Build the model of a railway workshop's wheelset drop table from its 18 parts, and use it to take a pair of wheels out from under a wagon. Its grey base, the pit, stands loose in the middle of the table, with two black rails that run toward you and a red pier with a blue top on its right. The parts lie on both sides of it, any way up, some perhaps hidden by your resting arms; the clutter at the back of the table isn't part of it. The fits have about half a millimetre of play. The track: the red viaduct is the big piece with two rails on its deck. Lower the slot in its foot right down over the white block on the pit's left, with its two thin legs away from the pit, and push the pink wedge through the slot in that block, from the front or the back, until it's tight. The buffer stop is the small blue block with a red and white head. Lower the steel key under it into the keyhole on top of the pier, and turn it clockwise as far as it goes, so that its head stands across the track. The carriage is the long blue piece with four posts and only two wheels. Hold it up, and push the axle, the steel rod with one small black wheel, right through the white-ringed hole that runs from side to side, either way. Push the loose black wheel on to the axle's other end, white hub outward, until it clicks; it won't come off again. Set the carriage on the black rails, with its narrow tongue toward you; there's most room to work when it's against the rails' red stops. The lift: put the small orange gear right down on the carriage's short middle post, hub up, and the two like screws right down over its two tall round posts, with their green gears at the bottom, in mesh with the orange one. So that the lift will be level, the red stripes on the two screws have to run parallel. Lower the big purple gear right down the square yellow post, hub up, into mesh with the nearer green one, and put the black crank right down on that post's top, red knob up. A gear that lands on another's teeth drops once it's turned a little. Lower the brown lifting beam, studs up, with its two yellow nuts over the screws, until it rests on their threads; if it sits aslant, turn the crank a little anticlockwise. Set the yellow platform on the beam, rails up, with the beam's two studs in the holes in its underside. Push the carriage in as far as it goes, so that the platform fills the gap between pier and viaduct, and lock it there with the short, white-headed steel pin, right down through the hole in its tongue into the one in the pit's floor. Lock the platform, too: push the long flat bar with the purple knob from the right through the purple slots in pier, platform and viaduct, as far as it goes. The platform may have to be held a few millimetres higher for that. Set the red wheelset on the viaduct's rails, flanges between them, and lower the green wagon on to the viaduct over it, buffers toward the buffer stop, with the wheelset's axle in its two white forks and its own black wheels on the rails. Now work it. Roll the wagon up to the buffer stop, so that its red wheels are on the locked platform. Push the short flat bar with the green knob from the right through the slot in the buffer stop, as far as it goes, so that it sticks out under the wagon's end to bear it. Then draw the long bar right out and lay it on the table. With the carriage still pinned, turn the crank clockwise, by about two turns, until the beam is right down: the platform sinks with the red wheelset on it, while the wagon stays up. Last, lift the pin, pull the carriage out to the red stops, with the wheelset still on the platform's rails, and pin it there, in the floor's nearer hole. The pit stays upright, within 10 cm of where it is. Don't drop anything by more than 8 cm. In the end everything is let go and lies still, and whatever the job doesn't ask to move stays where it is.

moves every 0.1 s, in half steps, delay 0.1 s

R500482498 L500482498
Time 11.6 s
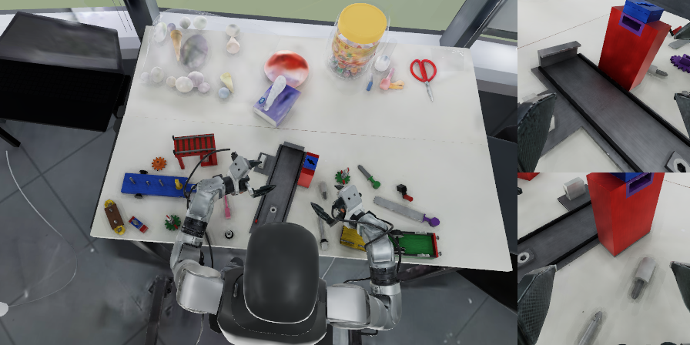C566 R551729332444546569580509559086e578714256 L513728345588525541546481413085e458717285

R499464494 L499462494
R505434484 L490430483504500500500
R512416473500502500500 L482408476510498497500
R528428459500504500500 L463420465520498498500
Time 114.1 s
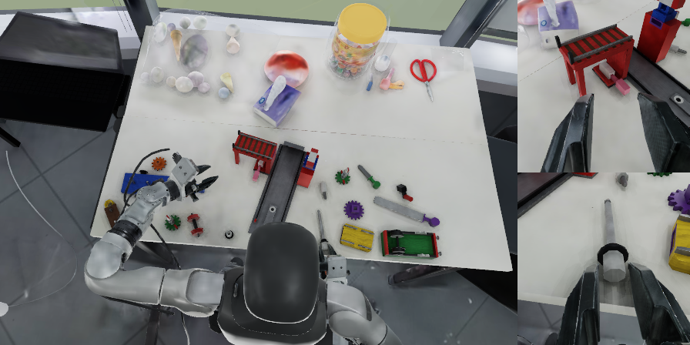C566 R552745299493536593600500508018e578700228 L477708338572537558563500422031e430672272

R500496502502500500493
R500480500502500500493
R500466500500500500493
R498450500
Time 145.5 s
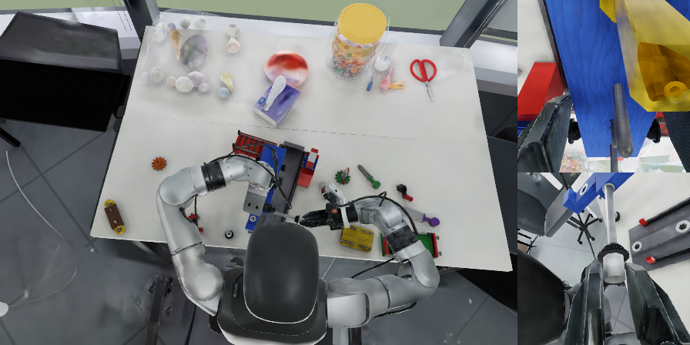C566 R532718309408538494524567570016e590690272 L507716338512595529405502532061e461668310

R520502496
R522502494
R516504499502498500490
R512504501502496502490
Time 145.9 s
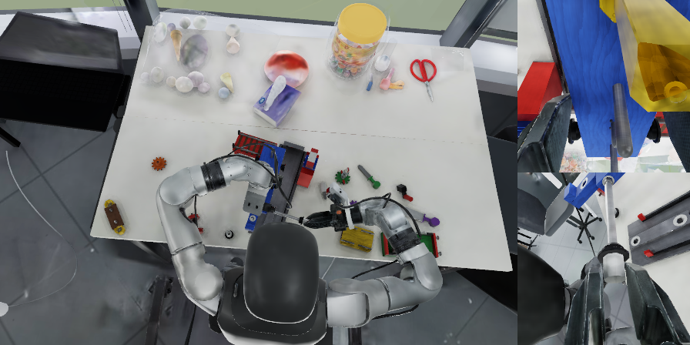C566 R535718308408539494524567570016e590689271 L506716338511595529405502531061e461668310

R506504503
R500504504
R496502504
R494502505
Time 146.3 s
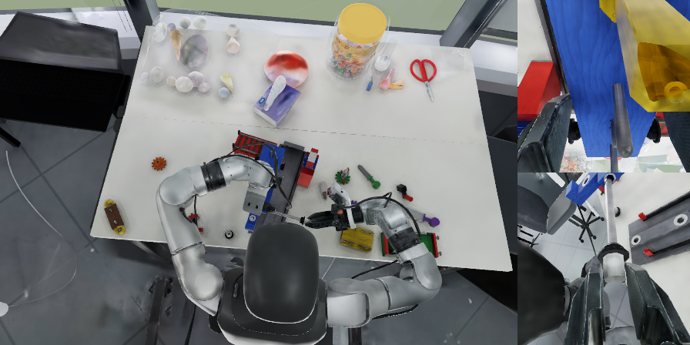C566 R535719308408537493521567571016e590689271 L506716338511595529405501531061e461668310

hold
hold
hold
hold
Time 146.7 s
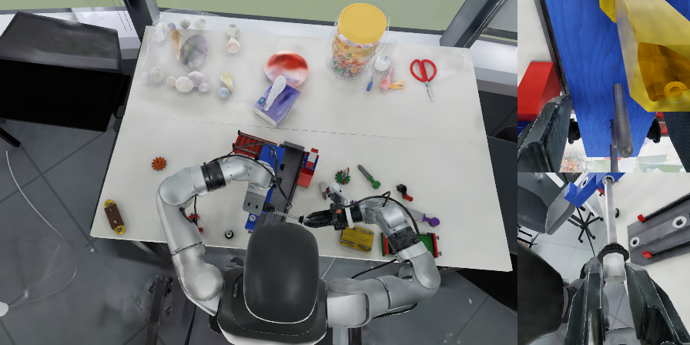C566 R534719309408538493522567571016e590690272 L506716338511595529405501531061e462668310

R498500500
R496498502500498500490
R492498505
R492498505
R490498505
R486498505
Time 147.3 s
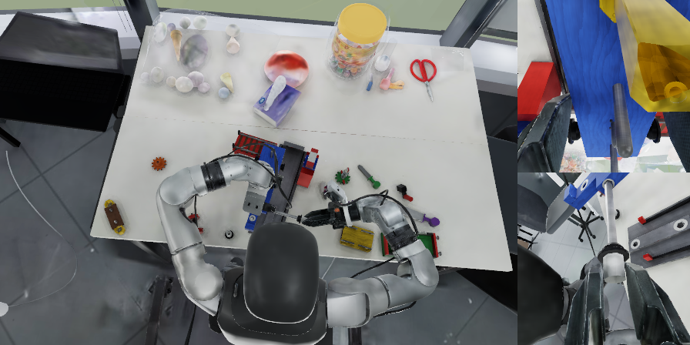C566 R533719310408538492522567571016e590690273 L506716338511595529405501531061e462668310

R490498503
R490498503
R488498503
R486498503
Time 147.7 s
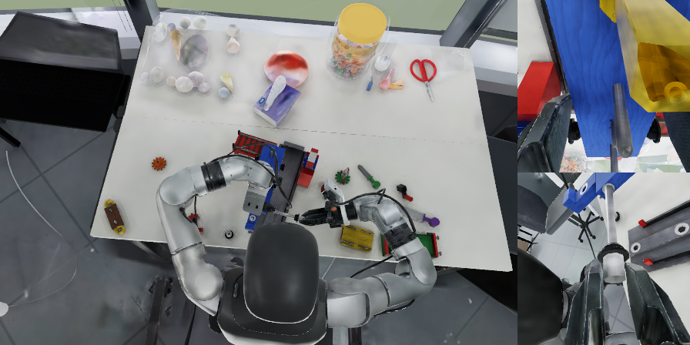C566 R531719310408538492522567571016e589691274 L506716338511595529405502531061e462668310

R486498503
R484498505
R486498503
R486498503
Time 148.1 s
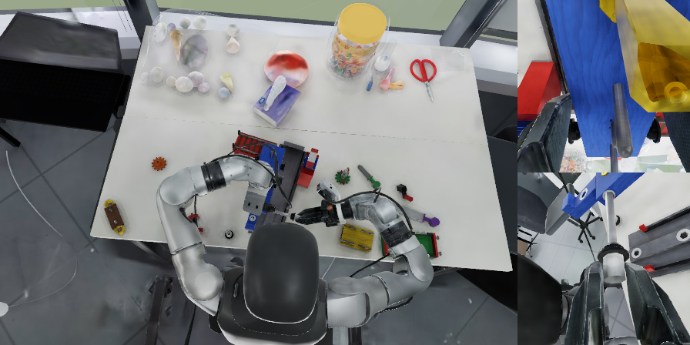C566 R529718311408538492522567571016e588692275 L506716338511595529405502531061e462668310

R486498503
R486498503
R486498503
R484498503
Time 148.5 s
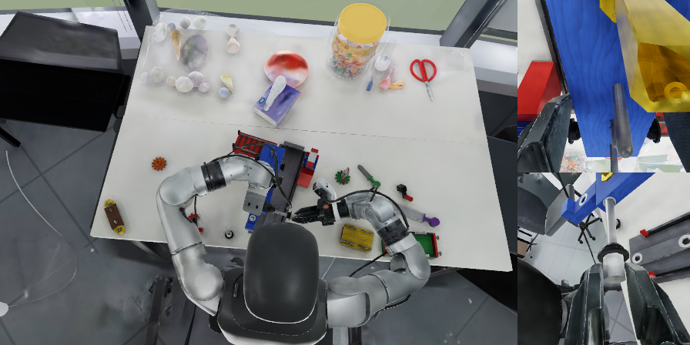C566 R526718312408538492522567571016e587693277 L506716338511595529405502531061e462668310

R486498503
R486498503
R484498503
R484498503500498502490
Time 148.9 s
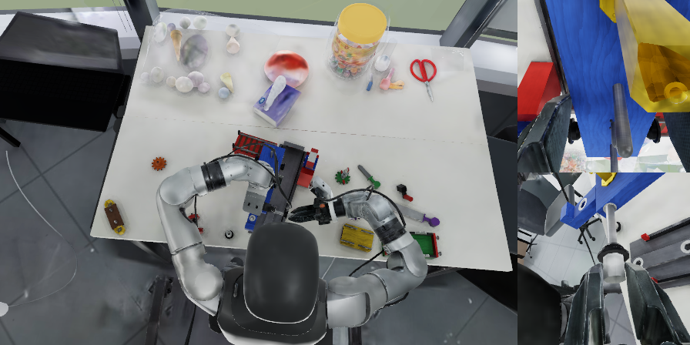C566 R524719312408539492522567571016e586694278 L506716338510595529405501531061e462668310

R484496505
R483496508 L506500499
R480494506 L508500497
R480494506 L510500497
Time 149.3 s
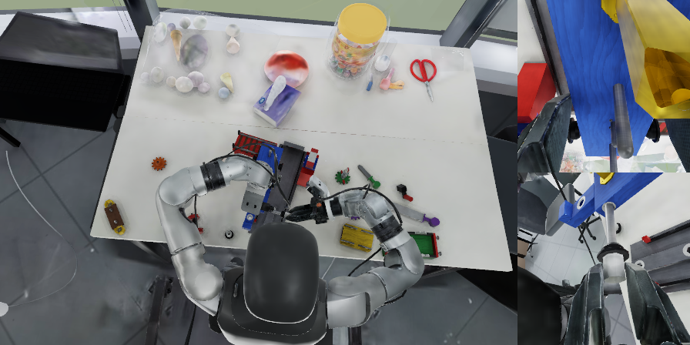C566 R522719313408539491522567571015e585694280 L505717339510595530405500531061e461668310

R484494505
R484496505
R484496505
R484496505
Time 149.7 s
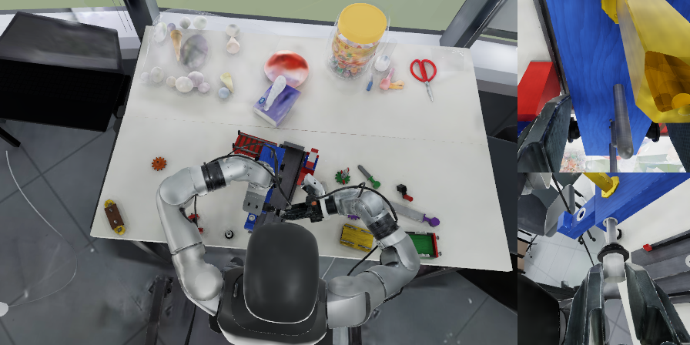C566 R519719314408538491521567571015e584695282 L506717338511595529405501531061e462668310

R486496503
R484496503
R482496504
R484496503
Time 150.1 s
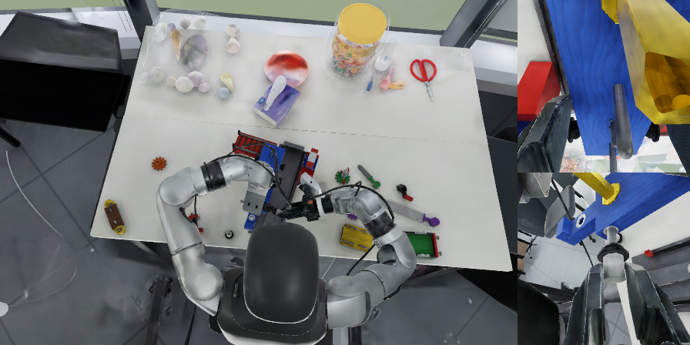C566 R517719314408538492521567571015e583696283 L506716339511595529405501531061e462668310

R488496503
R488496503
R492498503
R494498501
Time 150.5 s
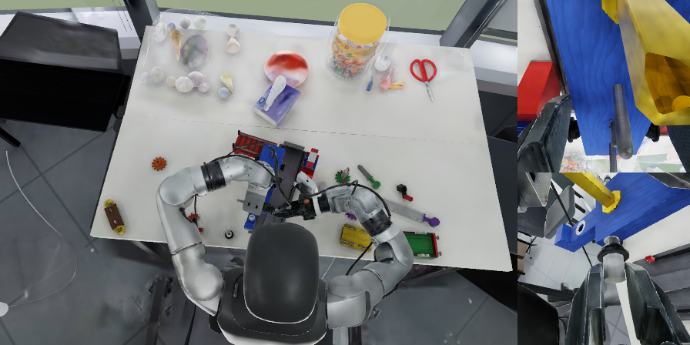C566 R515719315408538492521567571015e581697284 L506716338511595529405501531061e462668310

R498498500
hold
hold
R498496500
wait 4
R496498500
R494496501
R494498501
R496498500
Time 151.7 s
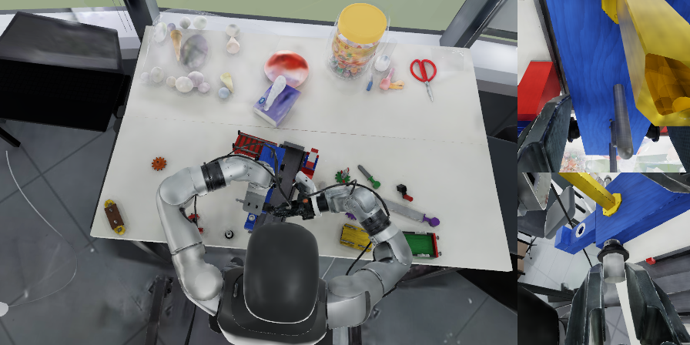C566 R514719315408538492521567571015e581697285 L506716338511595529405501531061e462669310

hold
hold
hold
R500498500500500502514
R500498500500500502513
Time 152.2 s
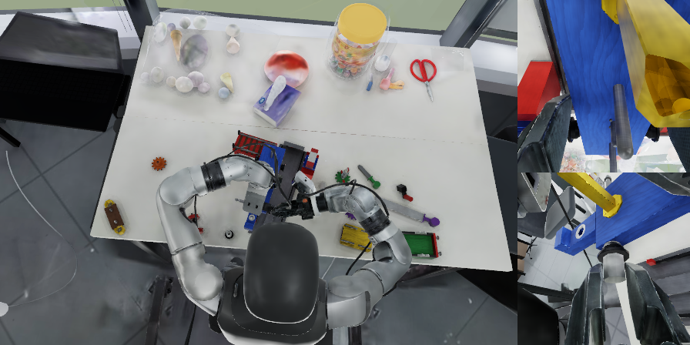C566 R514718315408538491521567571016e581697285 L506716338511595529405501531061e462669310

R500500500500500500509
R502504502
R504504502
R504504502
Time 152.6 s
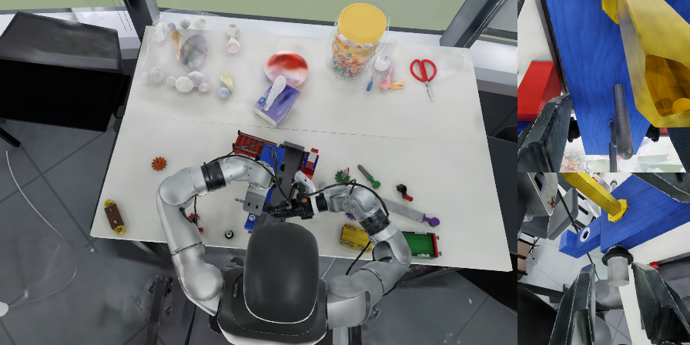C566 R514718315407537491519567571027e581697285 L506717338511595529405502531061e462669310

R508502501
R514500503
R522494502
R524492504
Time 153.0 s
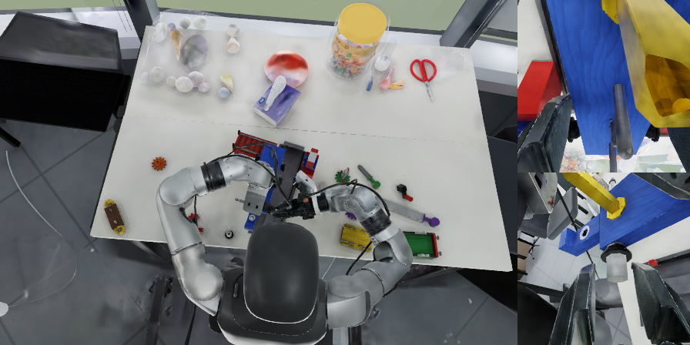C566 R515717315408537491520567571027e581697285 L506717338511595529405502531061e462669310

R522492502
R518494502
R518494504
R518494504
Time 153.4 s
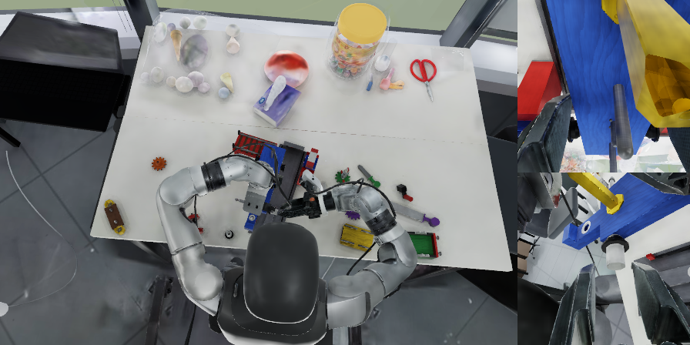C566 R518716315407537491520568571027e583695283 L506717338511595529405502531061e462669310

R518494504
R514496503
R508498503
R506500503
